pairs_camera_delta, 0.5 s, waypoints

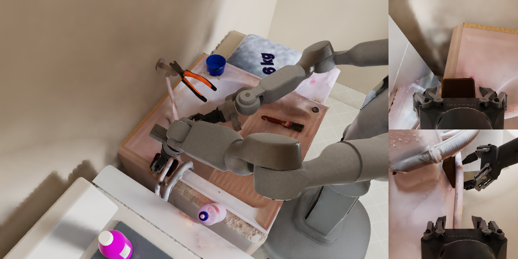R -61 10 1125, -91 38 16, -34 -47 -82, 54. L -141 125 1086, -37 36 85, 39 -77 50, 89. Camera 1001, 0 -54 -84

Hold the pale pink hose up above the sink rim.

R: position x=+74 y=-31 z=-12 rotation rx=+0.1 ry=+0.0 rz=-0.2 grip=+2 | L: position x=+30 y=-31 z=-70 rotation rx=+0.1 ry=+0.0 rz=+0.1 grip=+1
